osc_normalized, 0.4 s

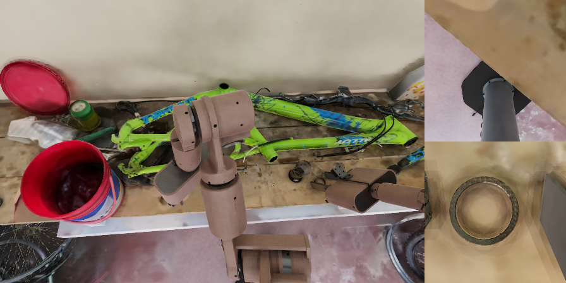R 464 10 19, 44 23 -87, 48 -88 1, 54. L 431 420 132, 2 1 -100, 67 -74 0, 81. Camera 257 399 734, 45 -6 -89, -7 -100 3

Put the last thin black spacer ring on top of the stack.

[0.007, 0.002, -0.009, -0.002, -0.009, -0.005, 0.38, 0.000, 0.000, 0.000, 0.000, 0.000, 0.000, -0.98]
